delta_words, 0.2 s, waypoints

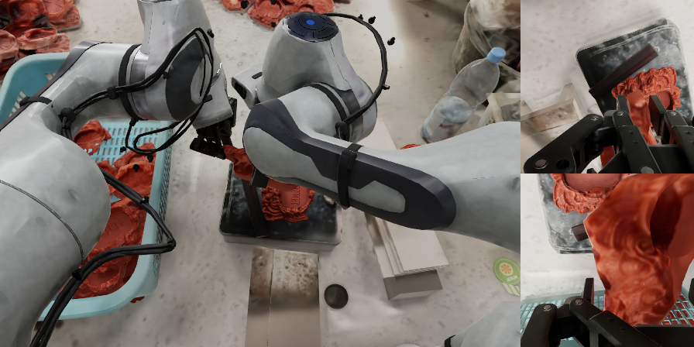R -5 647 372, -19 98 0, -10 -2 -99, 88. L -75 639 408, 13 99 -6, 44 0 90, 25. Camera 954, 0 88 48, 100 0 0

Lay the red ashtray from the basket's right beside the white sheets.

R left 1 down 3 away 1 tipaway 1 tipleft 1 open 1 L left 1 near 2 tipaway 0 close 25
